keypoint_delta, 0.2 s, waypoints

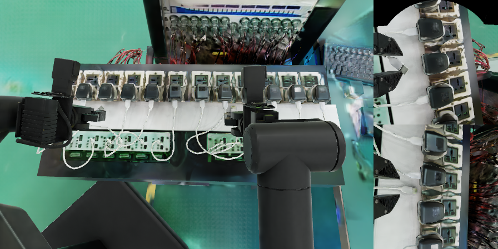R 143 647 267, -2 87 49, 100 1 4, 26. L -261 657 279, 8 90 43, 99 0 -17, 27. Camera 724, 0 94 35, 100 0 0

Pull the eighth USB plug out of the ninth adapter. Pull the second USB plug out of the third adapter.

R480485500495498506504498506 L488489498499495514489495510
